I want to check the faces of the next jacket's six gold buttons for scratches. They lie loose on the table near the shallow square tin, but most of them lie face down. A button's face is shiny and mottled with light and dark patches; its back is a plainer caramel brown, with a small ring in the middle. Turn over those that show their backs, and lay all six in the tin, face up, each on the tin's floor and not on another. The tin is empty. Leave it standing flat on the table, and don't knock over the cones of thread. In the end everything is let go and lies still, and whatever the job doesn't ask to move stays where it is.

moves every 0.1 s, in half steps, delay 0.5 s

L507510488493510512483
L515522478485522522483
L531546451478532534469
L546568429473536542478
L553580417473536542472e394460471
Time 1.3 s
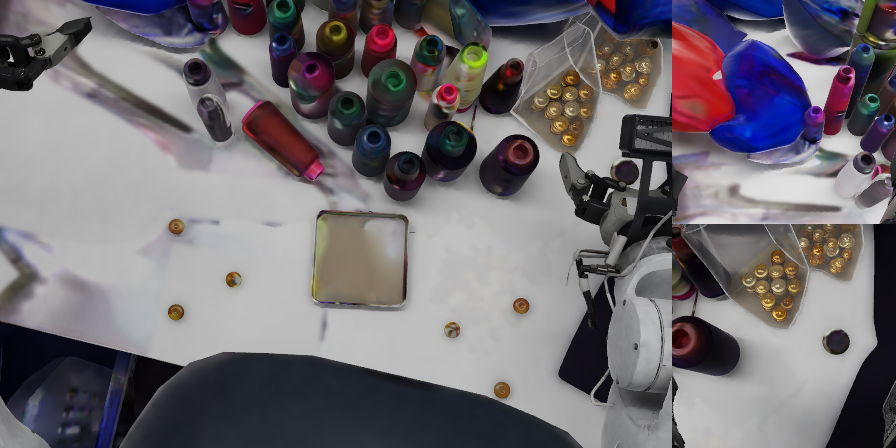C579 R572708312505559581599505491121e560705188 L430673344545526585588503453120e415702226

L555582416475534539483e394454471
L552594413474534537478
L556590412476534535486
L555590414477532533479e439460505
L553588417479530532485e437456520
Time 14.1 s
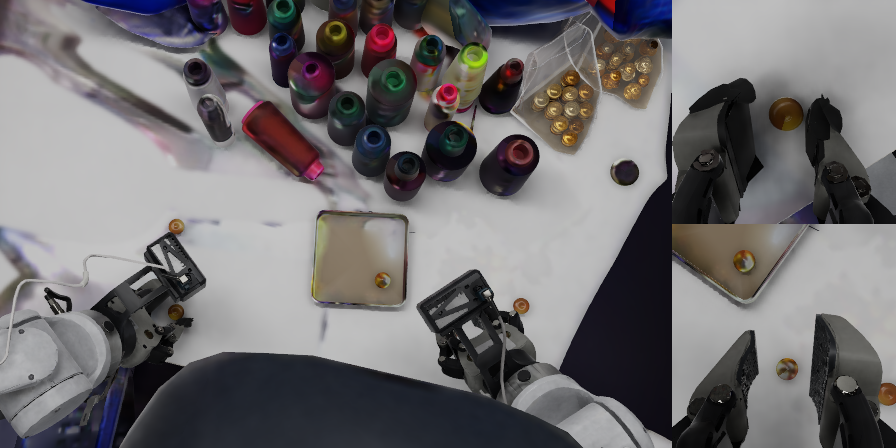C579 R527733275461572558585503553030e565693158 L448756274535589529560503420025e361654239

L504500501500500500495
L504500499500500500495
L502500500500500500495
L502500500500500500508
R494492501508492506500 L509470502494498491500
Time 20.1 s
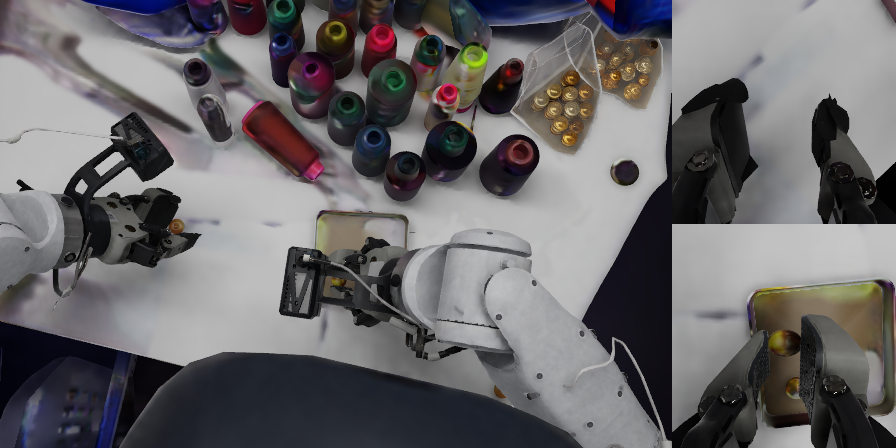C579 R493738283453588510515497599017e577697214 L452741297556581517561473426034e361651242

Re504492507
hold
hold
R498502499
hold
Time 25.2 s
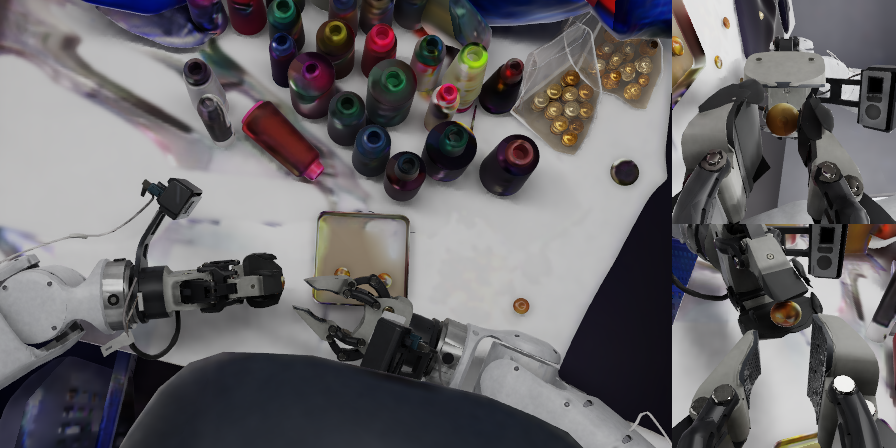C579 R486722276407494537538485591027e590692201 L484726279600501508503402479018e373677232

R476494510
R476496512
R482498511
R489502507
R493502504
R497504503500500500492
R498504500500500500492
R500504500500498498485
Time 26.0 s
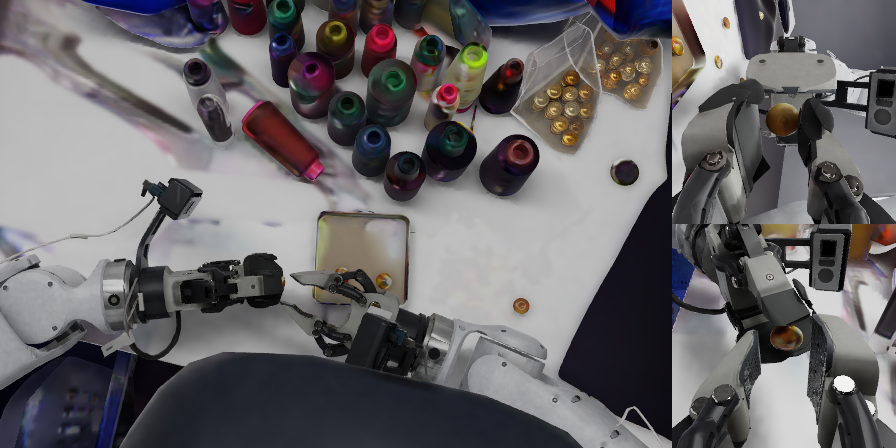C579 R482721278407493537538485591027e588693202 L484726279600501508503402479018e373677232

R500502500498498499487
R500502500498500499488
R500502498500500500489
R500502498500500500493
R500502498500500500493
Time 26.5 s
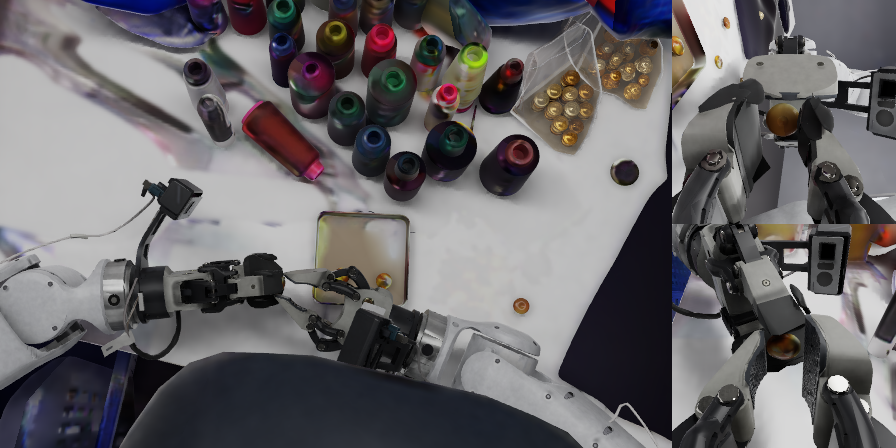C579 R480721279407492537538485591019e587694203 L484726279600501508503402479018e373677232

R500502498500500500493
hold
hold
hold
L498498500500500500517
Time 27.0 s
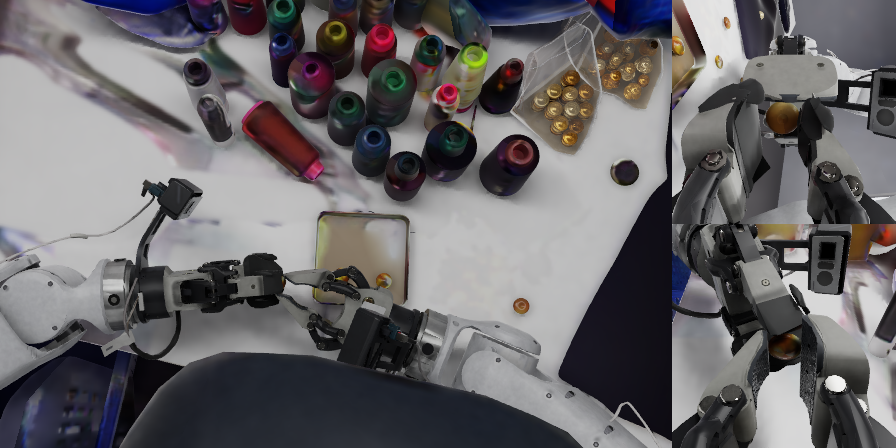C579 R480721279407493537538485591017e587694203 L484726279600501508503402479018e373677232

L498498500500500500517
R522506497496498491490 L472496511507502502512
R544510493493498481490 L445496520512502507500
R556514502487496458490 L429498528534504522500
R554516509481494439490 L429498522553508532500e464450488
R548508519482494435490 L438494517558508533500e464450480
R542508520482492436490 L446494514558506533500
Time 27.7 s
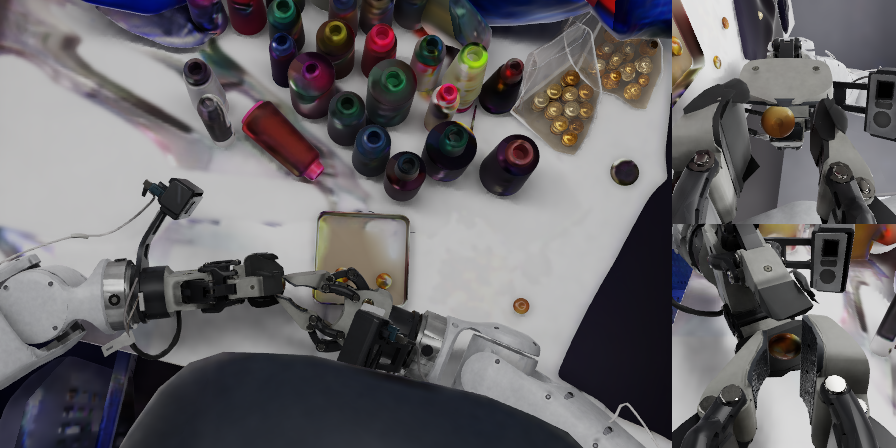C579 R480722278407494537537486592017e588693203 L483725279600501507502402478033e372676231

R534510522482492436490 L451494508558508535500
R531510525482492436490 L454492505558510533500
R522512523482490436490 L460494504558510533500
R522516523482490436490e445514594 L464496503558508533500
R518522522480490437490e429510602 L468496498556508533500
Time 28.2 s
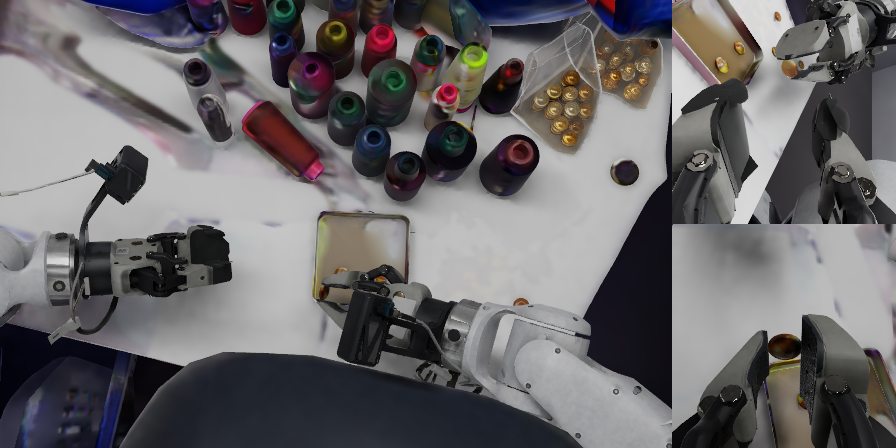C579 R491729278414543529526488596017e598684205 L468725285598520506520421442034e365666231

R514528523480492437490 L472498495556510535500
R507526519487494456490 L483498490540510527500
R501524512492496475490e468474562 L492500485525508516500e497468503
R504516507497500488490e492476535 L495504489510504508500e499498486
R504502509 L497502497
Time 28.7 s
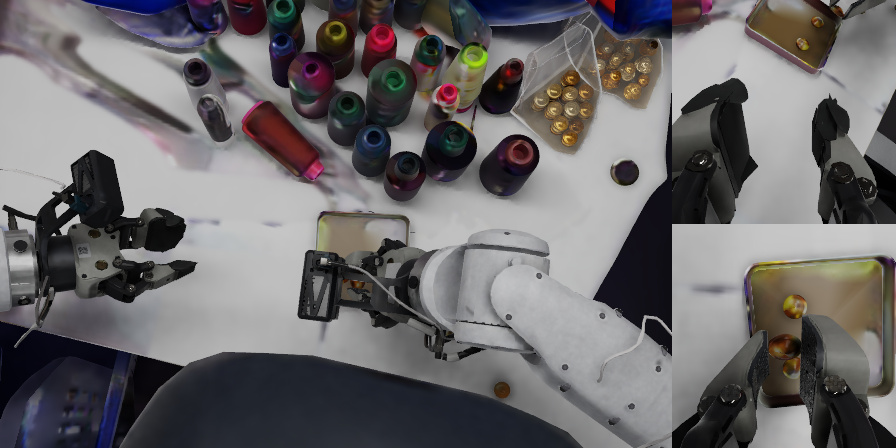C579 R498738282454588509514496599017e591683223 L458724289588543518532472410034e358650229

R499496504
R499496502
R499496504
R499496504
R499496502
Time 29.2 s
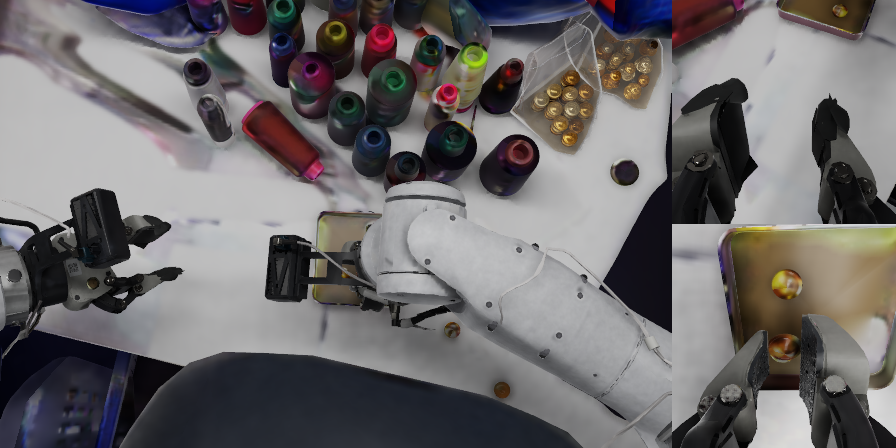C579 R500745284481598499510503599017e580681239 L454724288582551527530502405034e356638232

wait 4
R498512500500498500490
R496524501500496500490
R500540498e499490511
R500546494e499490513
R506534499
R504520499
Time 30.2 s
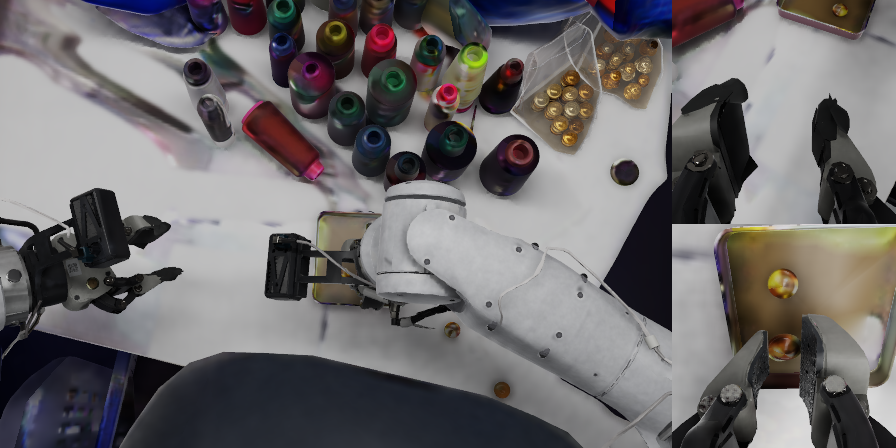C579 R499745285480598500510502599017e580681240 L454724288582551527530502405034e356638232

R502508500498500499514
R501506498498500499511e501494506
R501504498500500500508
hold
R504502499
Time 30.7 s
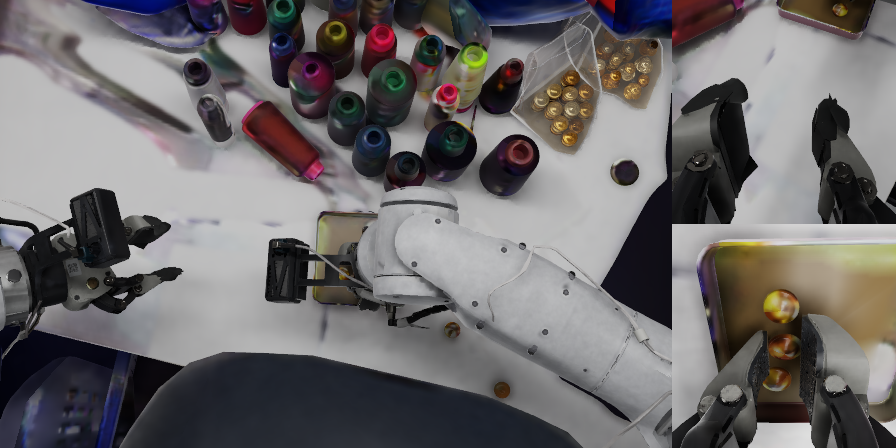C579 R499752285480598500508502600017e580680241 L454724288582551527530502405034e356638232

R506502499
R515474492
R525444485
R558440469500520502500
R593452450503542503500e598460432
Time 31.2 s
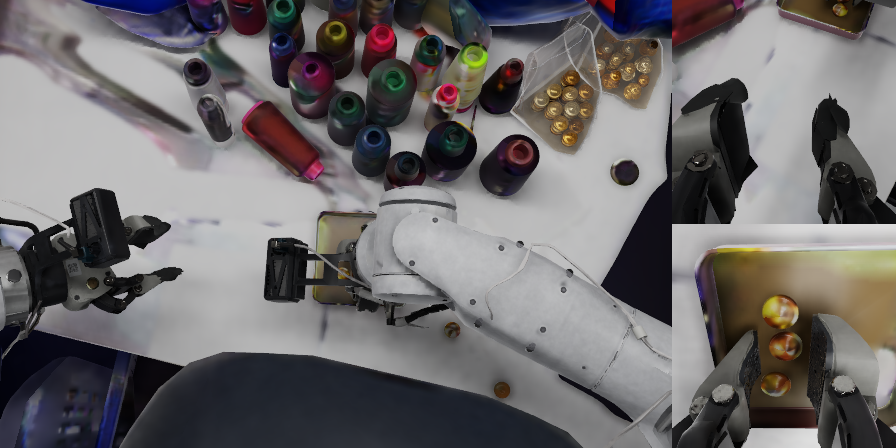C579 R498753285480598500509502600027e581679241 L454724288582551527530502405034e356638232

R613486433500556502500e607462399
R612508429501560504500
R579524445499546504500
R548528463499530502500
R517516485500514502500
R506506492
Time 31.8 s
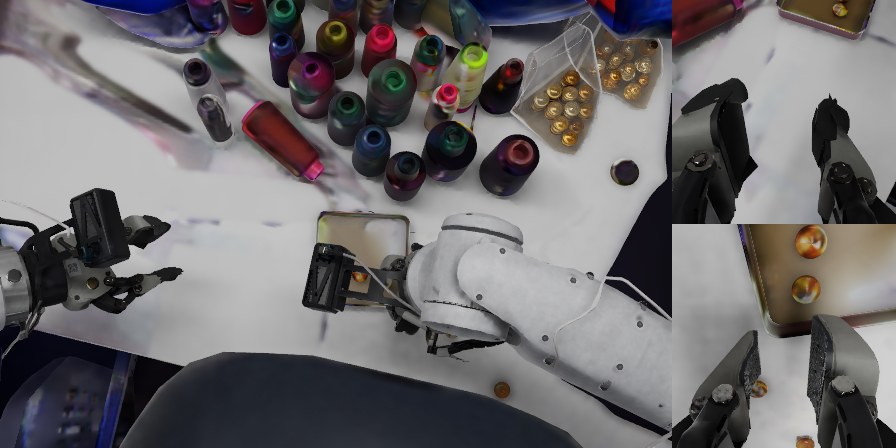C579 R513743278480598504529502596027e594674232 L454724288582551527530502405034e356638232

hold
hold
hold
R499512502
R497522505
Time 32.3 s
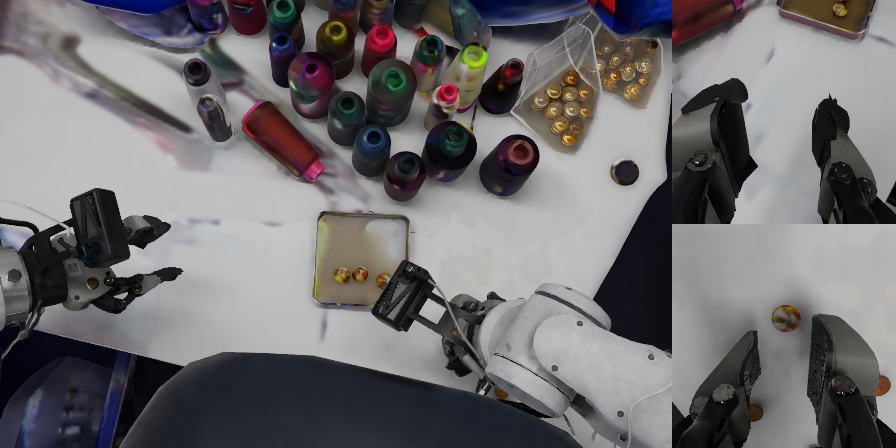C579 R528747269480597510556503583027e606670216 L454724288582551527530502405034e356638232

R498532500
R498534499
R499526496
R497516497
R498508499500498500495
R498504499500498500495
R500504498500500500495
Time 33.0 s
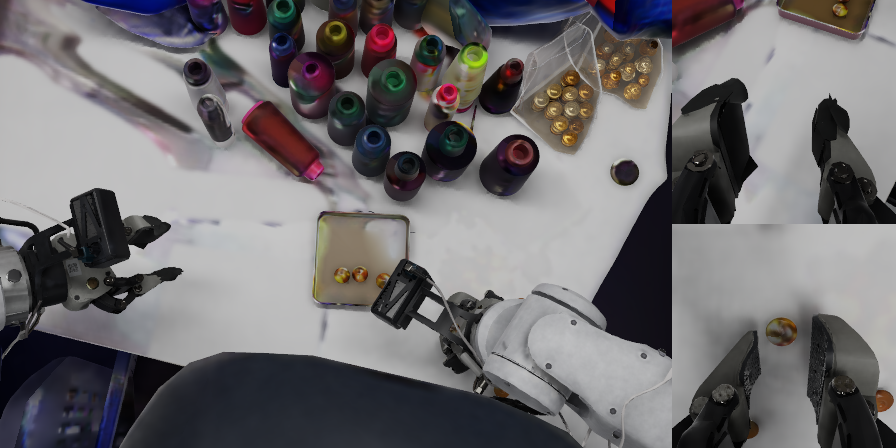C579 R528750270480597511556502583027e605671216 L454724288582551527530502405034e356638232

R500504498500500498495
R501504498500500498495
R501504498498500500495
R501504498498500500495
R503504497500500498495
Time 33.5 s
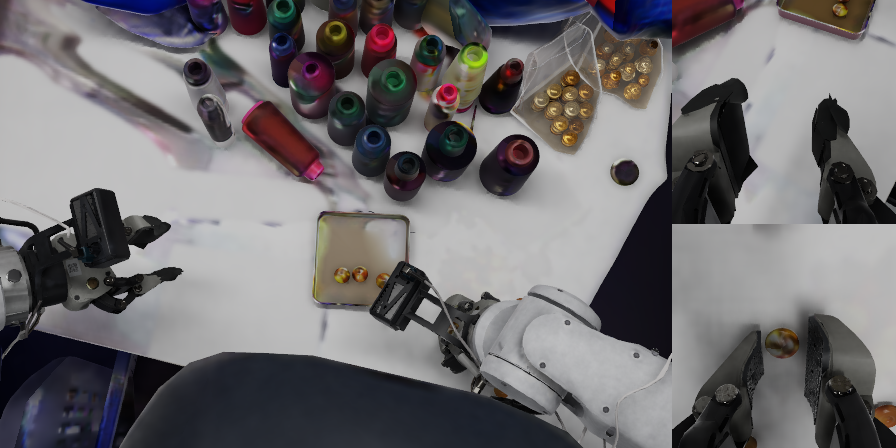C579 R528753270479597511556502583023e604672216 L454724288582551527530502405034e356638232

R504504499500500498495
R501504498500500498495
R501504498498500500508
R503504497
R503504497
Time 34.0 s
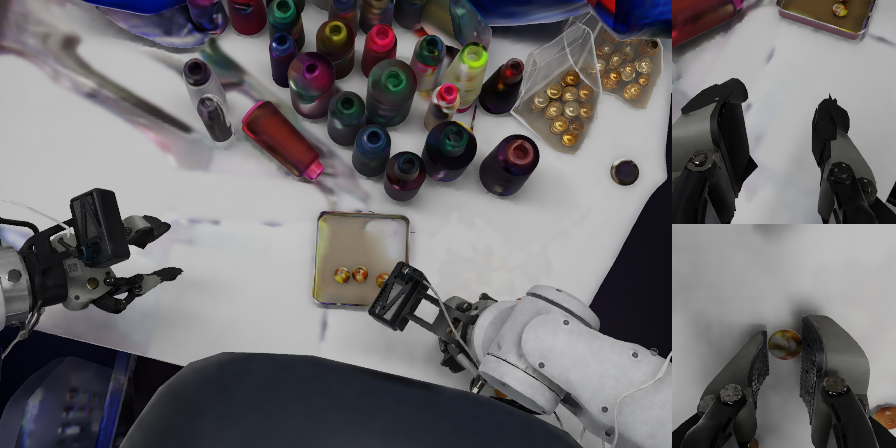C579 R527753270479597511555502583017e604672216 L454724288582551527530502405034e356638232

R503504497
R503504497
R503504497
R503504497
R503504497
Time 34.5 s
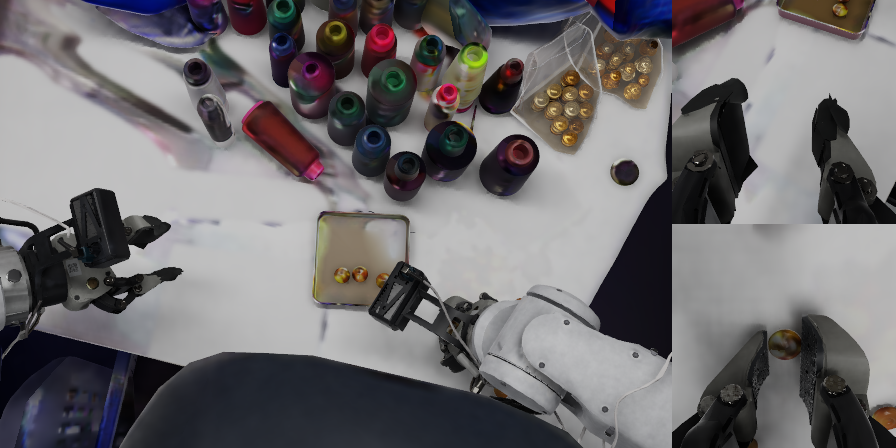C579 R527753270479597511555502583017e604672216 L454724288582551527530502405034e356638232

R491480506500498498500
R481456513500494500500
R445444543503480505500
R423448563503468505500
R410462576504464507500
R408474579504464507500
R410490578503464505500
R408496577503460505500
R429508555501470506500
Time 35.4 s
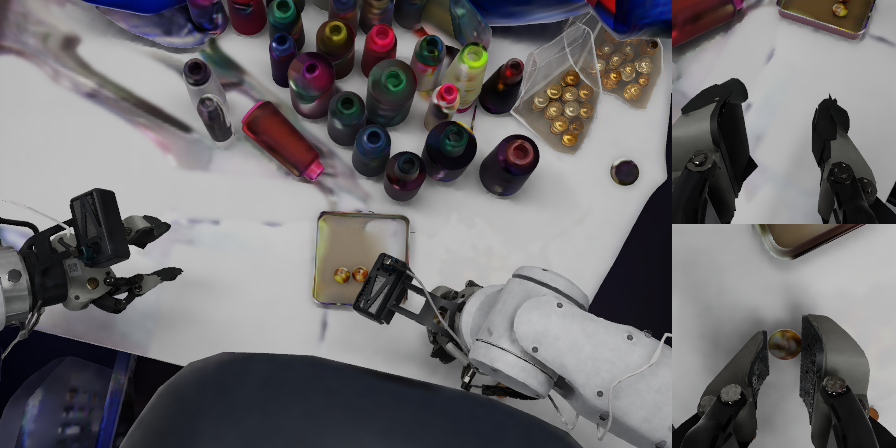C579 R521746274477597508547503588017e601672222 L454724288582551527530502405034e356638232

R453512536501480504500
R484512516500490500500
R494502508
hold
hold
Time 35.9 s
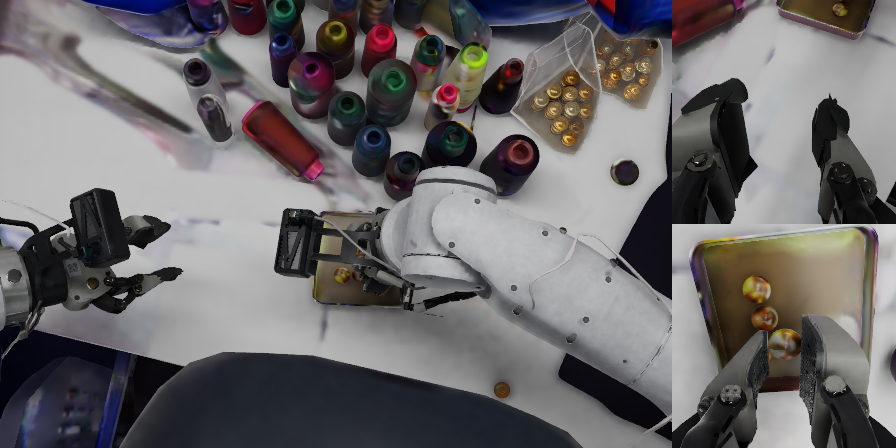C579 R498742291470595502515503599017e585675242 L454724288582551527530502405034e356638232

hold
hold
R498512499
R496526499
R495540497
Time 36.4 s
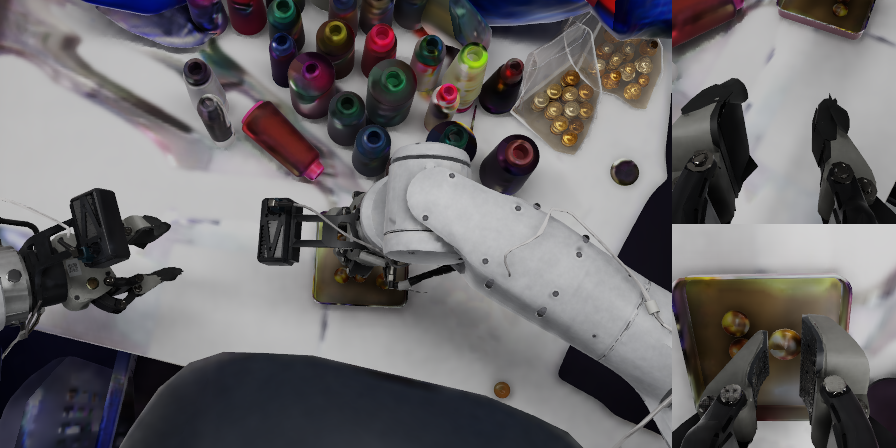C579 R494744294469595500509503600017e579675246 L454724288582551527530502405034e356638232

R497544495
R499532494
R499518496
R500508498500500500514
R500504498500500500510
R499502496500500502506
hold
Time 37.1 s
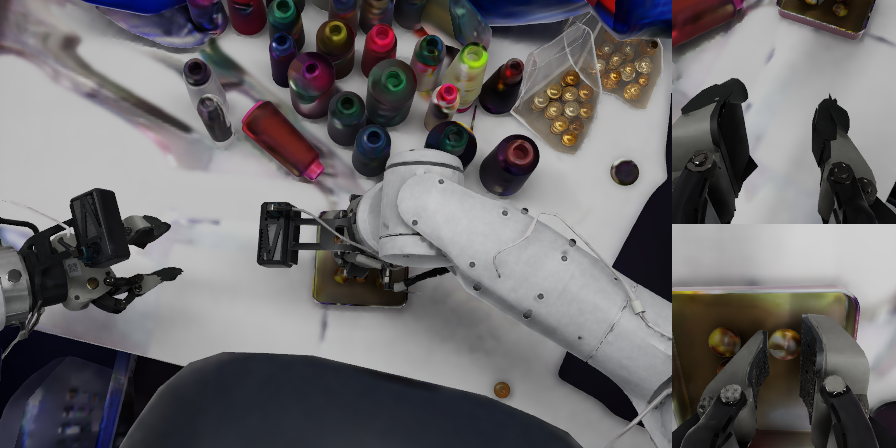C579 R493750294469595500508502600017e578677245 L454724288582551527530502405034e356638232

hold
hold
R516474496
R532448490
R574442483504520501500
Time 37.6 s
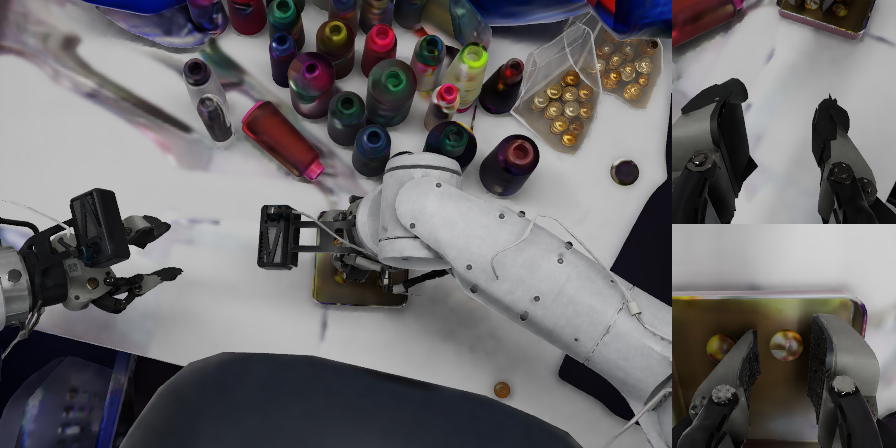C579 R493752294469595500508502600028e577678245 L454724288582551527530502405034e356638232

R607450473505540505500
R626470460504556507500
R626482458504564509500e594484365
R625496454506566509500e578476357
R625502454507568511500
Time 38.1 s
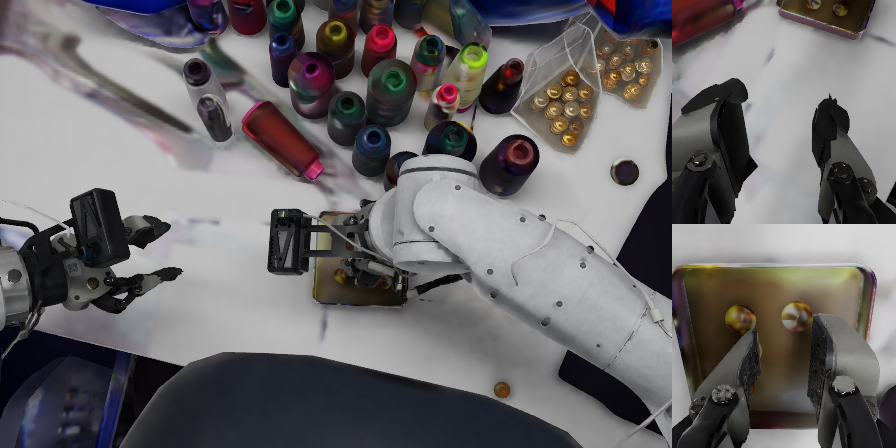C579 R498746292468595501511503599028e583675241 L454724288582551527530502405034e356638232

R618512454504570509500
R613518457504572509500
R574520467502550508500
R546522476499530504500
R515510492500512502500
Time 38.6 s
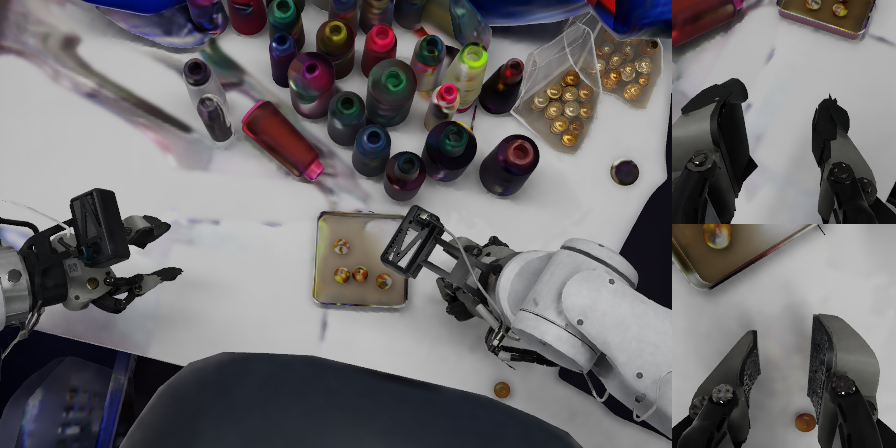C579 R529740285468592524560500580028e606669214 L454724288582551527530502405034e356638232

R505504497
hold
hold
hold
R500512500
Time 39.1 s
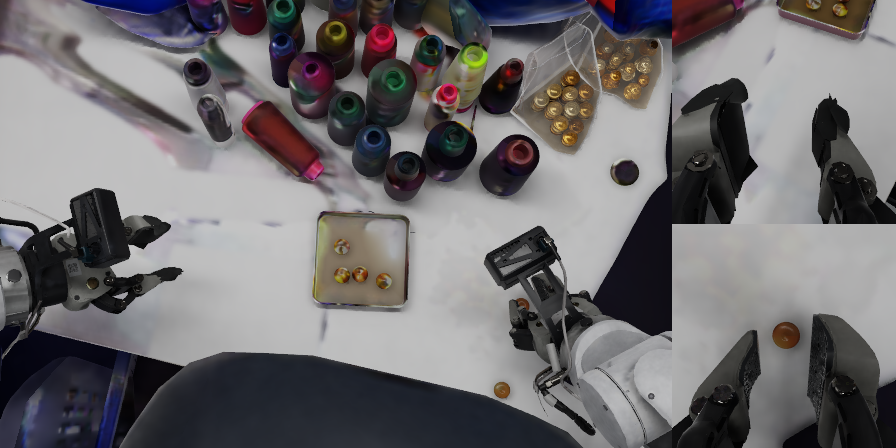C579 R550744278477589539589503545028e613660196 L454724288582551527530502405034e356638232

R498524500
R497534497
R497536497
R498526499
R496516499
R496506499500500500495
R498504499500500500495
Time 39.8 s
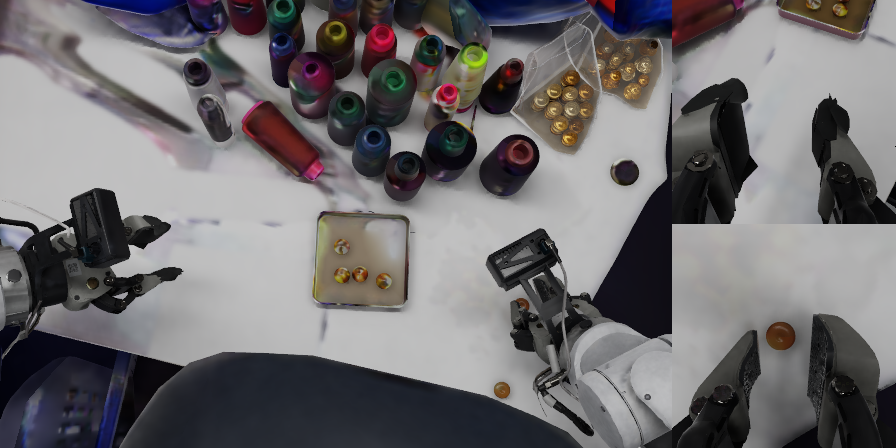C579 R551747279478589540589502545028e613661196 L454724288582551527530502405034e356638232

R498500499500500500495
R498500499500500500495
R498500499500500500495
R498502499500500500495
R498500499500500500495
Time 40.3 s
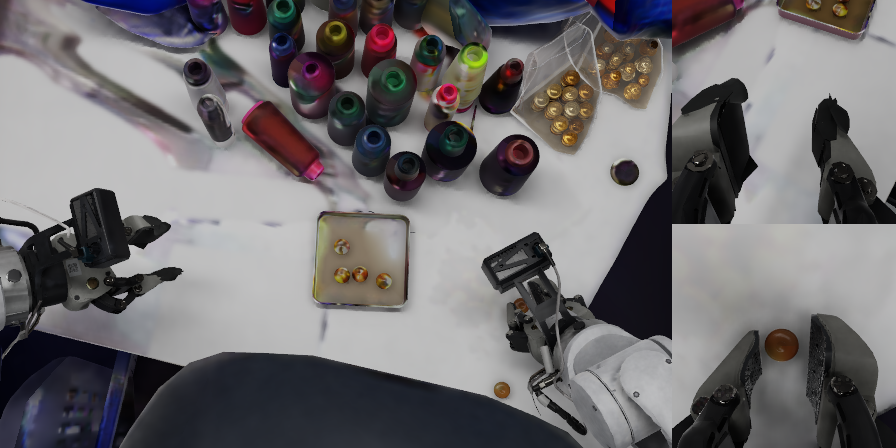C579 R551752278478589540589502545025e612663196 L454724288582551527530502405034e356638232

R498500499500500502495
R500500500500500502495
R502500500500500500508
R498472499498502509500 L521494493506508490500
R489442499496504517500 L542488487509514479500
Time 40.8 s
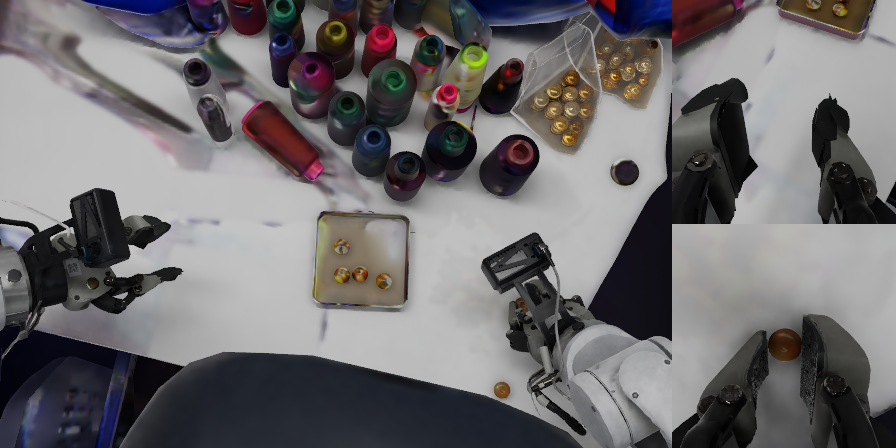C579 R551752278478589540589502545018e612663196 L454724288582551527530502405034e356638232

R474424504498508542500 L574492482512516474500
R461422501495512563500 L598496480513516470500
R464436497492516568500 L610498477513516468500
R462450497492516566500 L608502479511514470500
R459462494490516568500 L607506475510514473500
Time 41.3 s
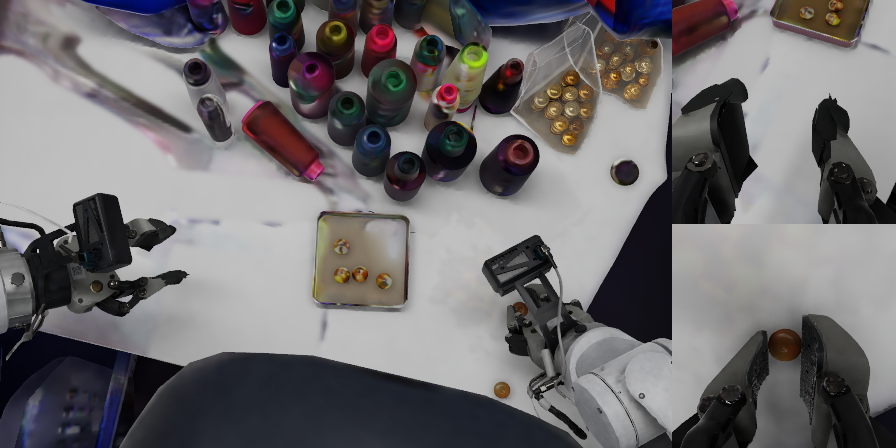C579 R550751277475589538589506544018e612662196 L456723287584549526528503404034e356639232

R457466494490516568500 L607508473510514475500
R455474493488516569500 L607508473510516475500
R449476492489514571500 L607508475508516475500
R447484493489514571500 L608510477508516475500
R447488493489514571500e465582500 L607510475510516475500
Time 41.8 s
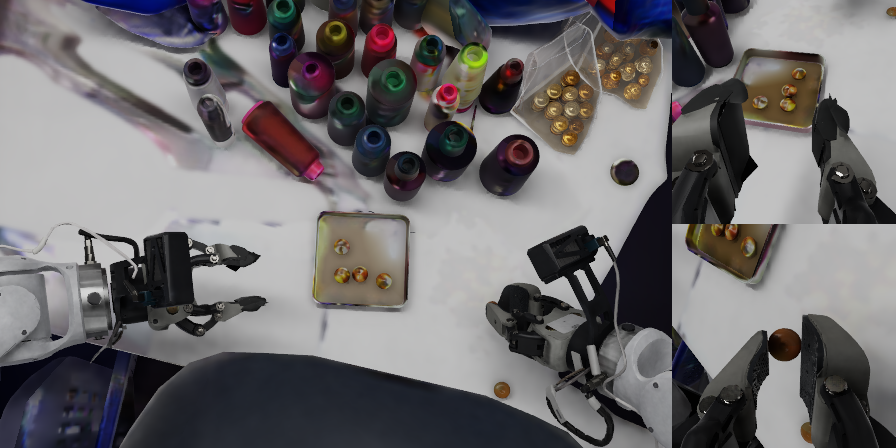C579 R539732276433563538574559533018e615654190 L481723279596523514513509401034e367670223

R457496494490512552500e466572496 L582506483508512482500
R471502499494508533500 L556502492505508488500
R486498503498504515500 L527502500503502495500
R497500503 L510502500e512506497
hold
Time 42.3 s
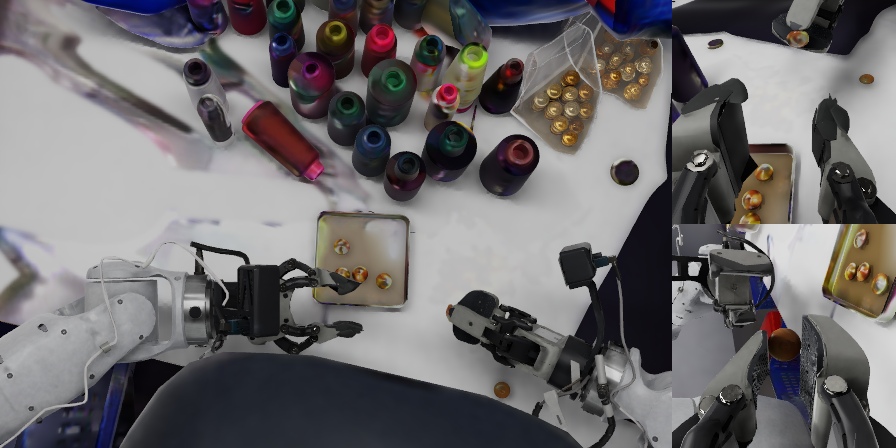C579 R527725274412515544526595520018e612663191 L508725272600500501501516401034e385689226

hold
hold
hold
L512500497
L523498492
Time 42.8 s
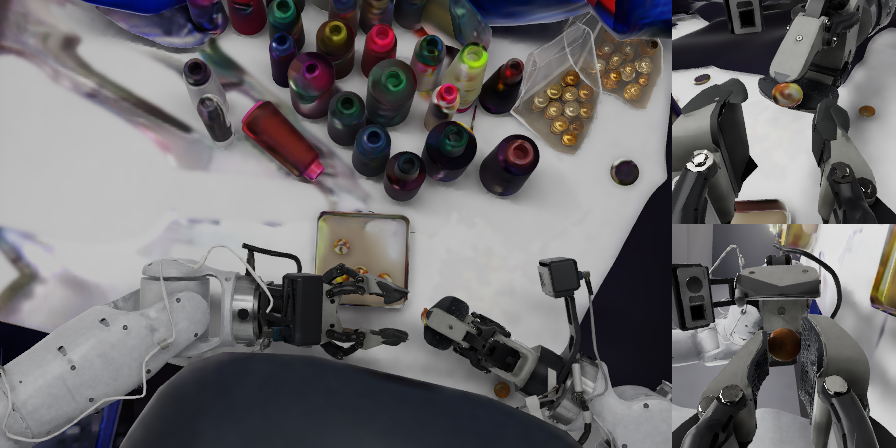C579 R522725274412499548507599515018e607672191 L518725270600493497498520402034e396695230

L525496494500500500493
L521498495500502500493
L514498499500502500493
L508498500
L504498499500500500484
L502498500500500500484
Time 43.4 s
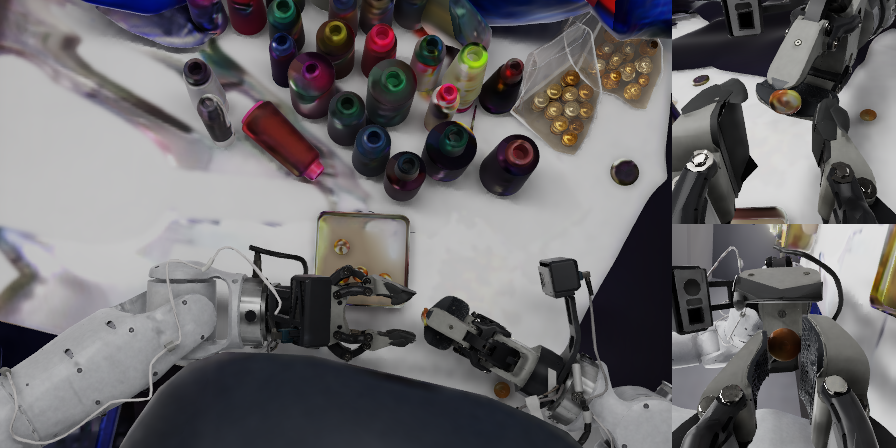C579 R522725274412499548507599515018e607672191 L520725270600493497499519402034e397696229

L502498500500500500487
L501498498500500500489
L501498498500500500493
L501498498500500498493
L501498498500500498493
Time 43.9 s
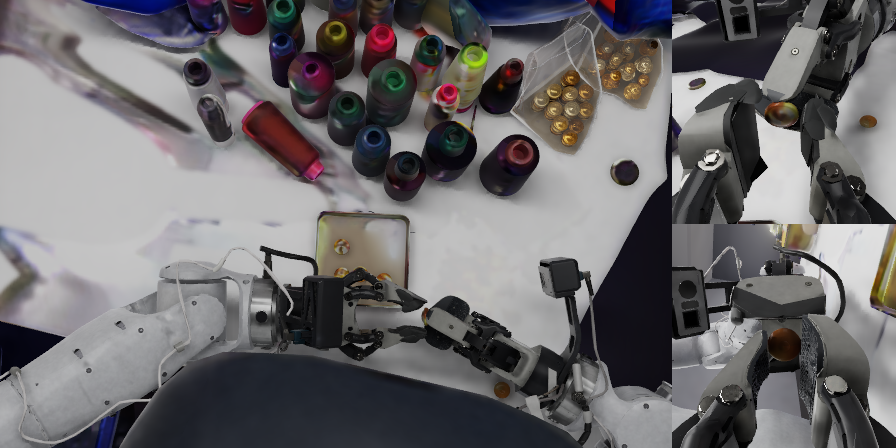C579 R522725274412499548507599515018e607672191 L522725269600493497498519402021e399697229

hold
hold
hold
R500500500500500500517
R500500500500500500517
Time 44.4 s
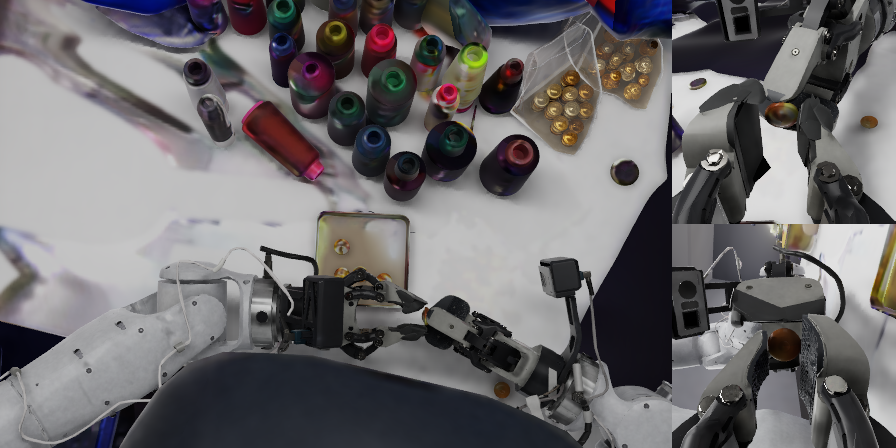C579 R522725274412498548507599515018e607672191 L523725269600493497499519402017e399697229

R525500494503498495511 L482506509500500508490
R549500488503496489500 L463514516500500518490
R561510481507492463500 L457520533500496539490
R557512473513486443500 L465522540500494556490
R548510471515482438500 L473514542500496558490
R540512471516482440500 L478514543500496558490
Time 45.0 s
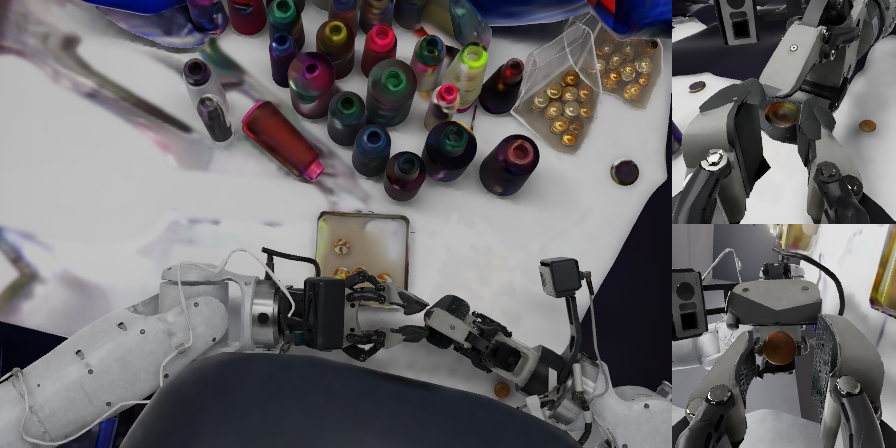C579 R522725273412499548507599516033e608671190 L523724268600493497498519402017e398697229

R534514471516482440500 L483514548502496557490
R532516469515482438500 L492510549502496557490
R526516471514482439500 L498510548502496557490e546506575
R521518470514482441500 L501510545502496557490e559502586
R517522469514480441500 L501516543500498558490
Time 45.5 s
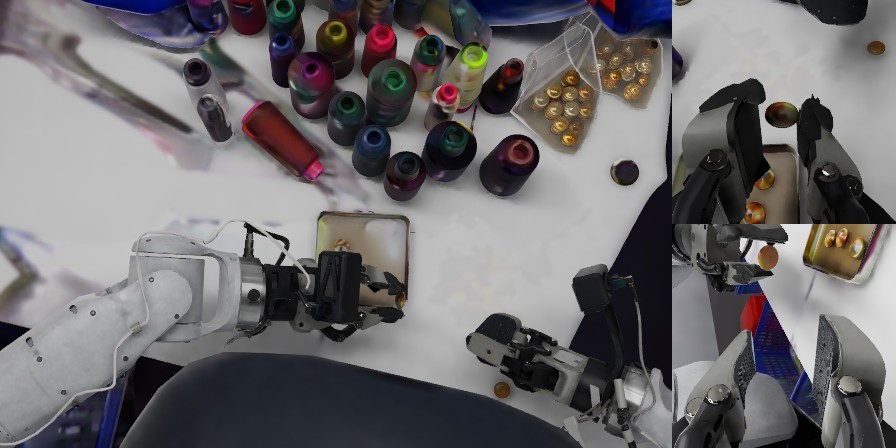C579 R533728268412526540538589524034e613658187 L516731274596529498494514401017e392694229

R516526467514480441500 L502518543500498558490
R511532468512480441500 L502524543500498558490
R506540467510482442500 L505528538498496558490
R497536478507488461500 L505528528500496541490e561460580
R489532482503492481500 L501524522502500524490e530464561
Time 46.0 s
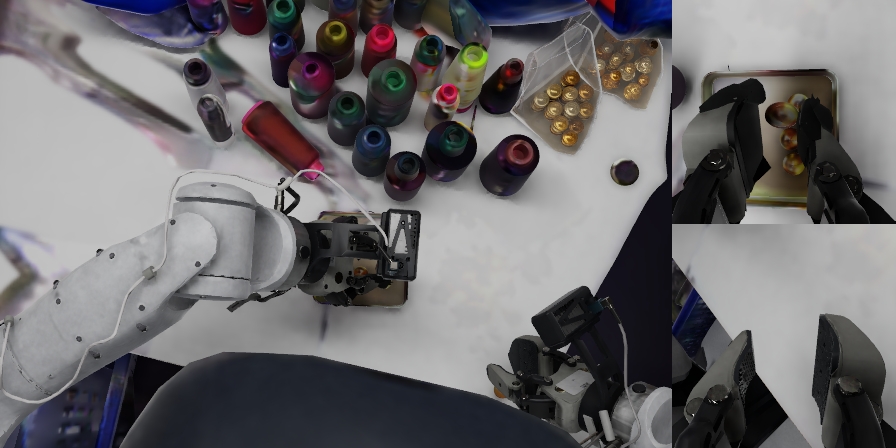C579 R541734260437570534576547545034e616644184 L511739285562578500491507401017e404695244

R498520490500496492500 L493516514501500512490
R498510492 L497504511
R501504498 L500498506
L497498505
L497498505
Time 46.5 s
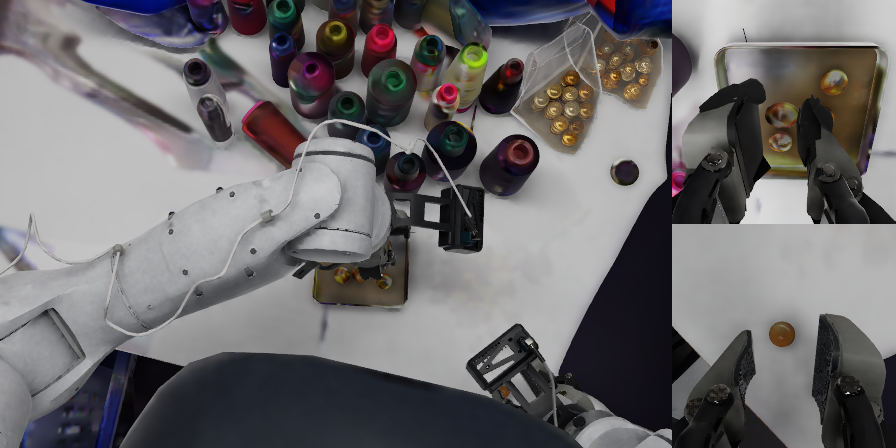C579 R543742254468588536581506558034e615648184 L512745291524597499492501400017e423691261

L497498505
L497500505
L497500503
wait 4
R501512498 L499514502500500500508
R503526497 L500526500
R501532498500500500495 L497540497e493488514
R500534498500500500495 L498546492e492486518
R498524499500500502495 L494534501
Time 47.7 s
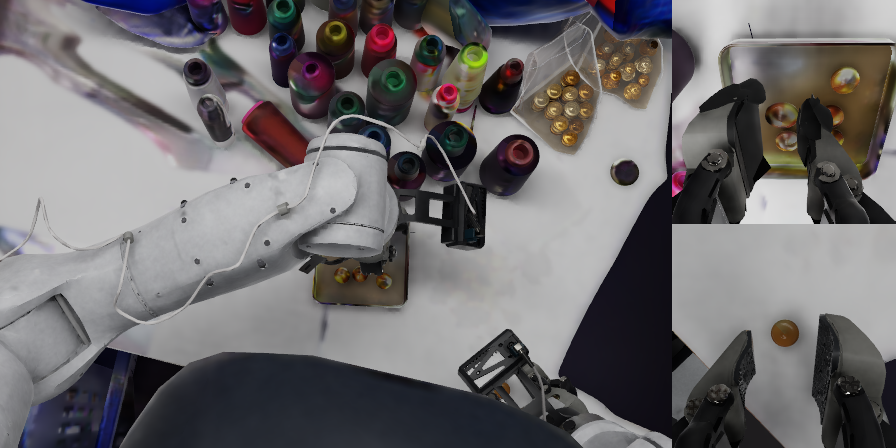C579 R543744253471589535580503559034e615651185 L511747292519598500492501400017e425689265

R497514497500500502495 L496520501
R500506498500500500495 L500508500500500502514
R500502498500500500495 L501504498500500502510e499490511
R500502500502500500495 L501502498500502500506e497490511
R500500500502500500495
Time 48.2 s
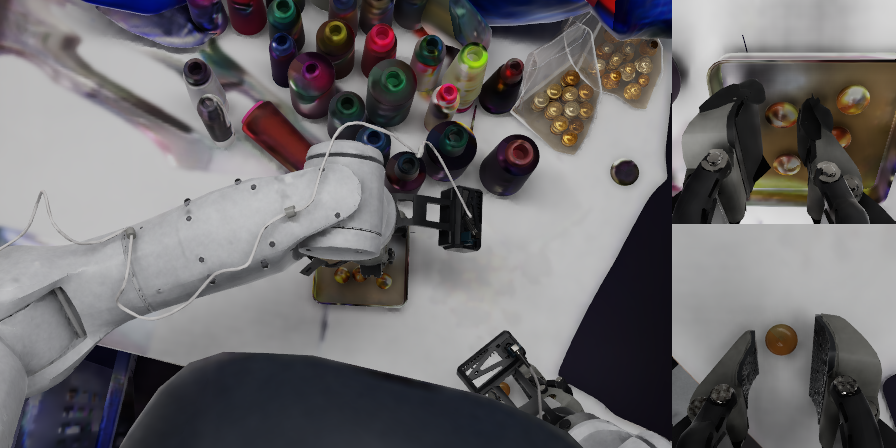C579 R543751253471589535581503559029e614654185 L511754292520598499492501400017e424687267

R500500500500500500495
R500500500500500500495
R500500500500500500495
R500500500500500500495
R500500500500500500495
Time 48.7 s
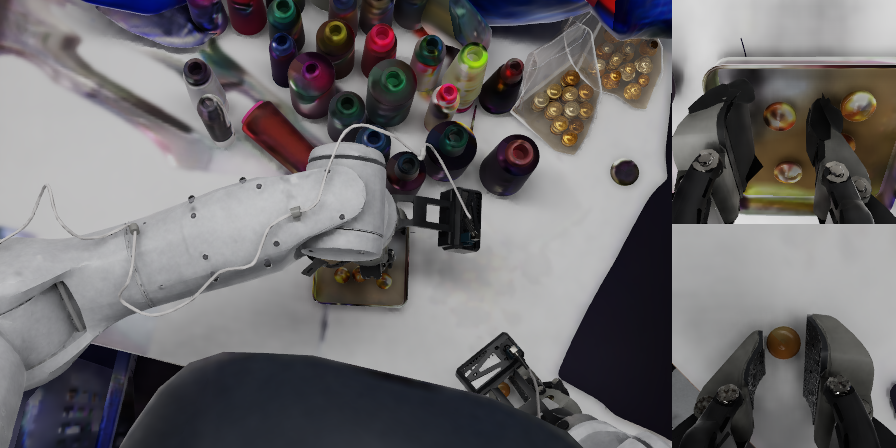C579 R543752253471589535580503559021e614655185 L511756293519598500492501400027e424686268

R500500502500500500495
R495470505498502509508 L499468494
R490440511496506517500 L499434488501500498500
R483424529494512541500 L501418479504502466500
R474426537488518561500 L499420469504504435500e361488473
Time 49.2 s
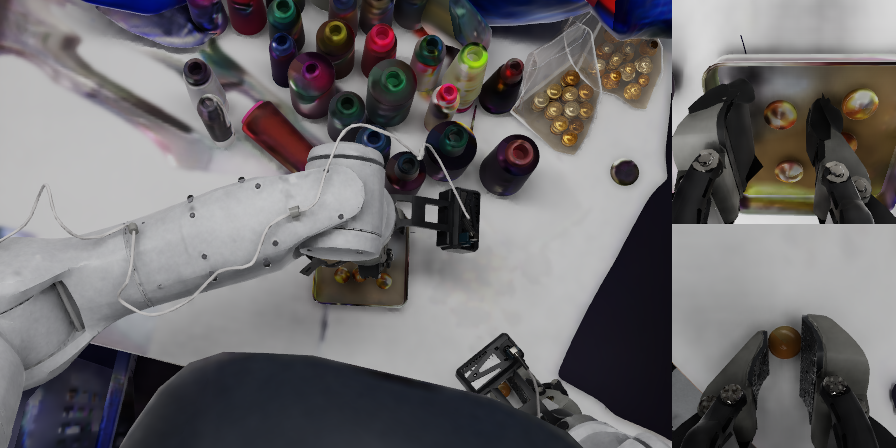C579 R543752253471589535580503559017e614654185 L511756293519598500492501400027e423686268

R481438548487522565500 L485442458502504427500e344488444
R477450549487522565500 L485454456503504429500
R473460548488522567500 L488466451501504430500
R468464547486522567500 L488474453501504432500
R468472543484522568500 L493482454501504432500
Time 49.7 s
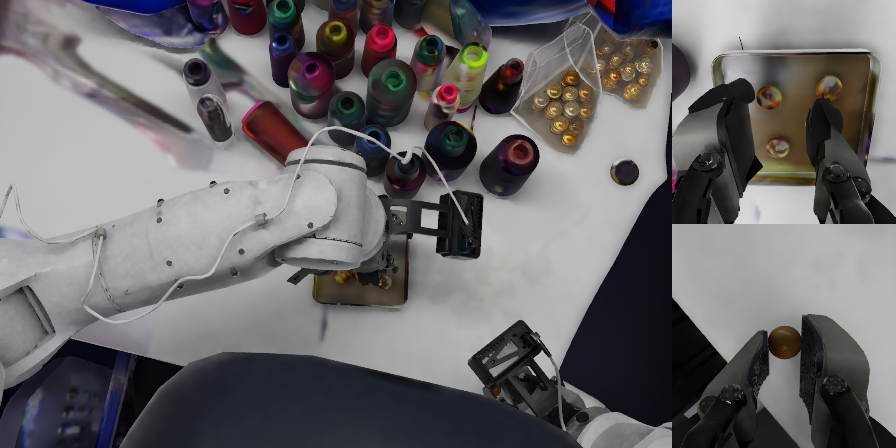C579 R538741254452582532580526554017e615648185 L512743289536593500490504401027e414685266

R463476540484522568500 L493488456499504432500
R459484535484522568500 L501494463499502432500
R456488532485520570500 L508498465499502430500e537544458
R463498517486514551500e463578501 L518502473499504449500e551546473
R471504509489510532500e467556494 L522508488499500469500
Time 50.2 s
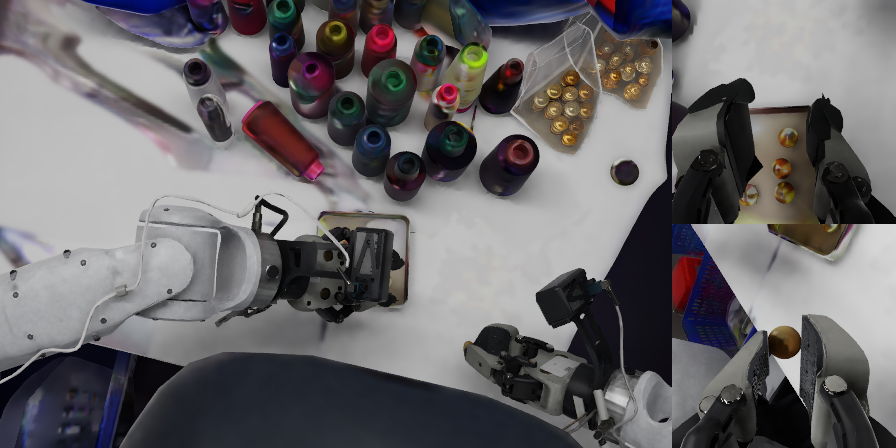C579 R532728266418544536555577533017e614653186 L514729278587550500491515402027e386683250

R487500505496506516500 L516502500499500486500
R496502501 L510502498
L503498503
L504498501
L504498501
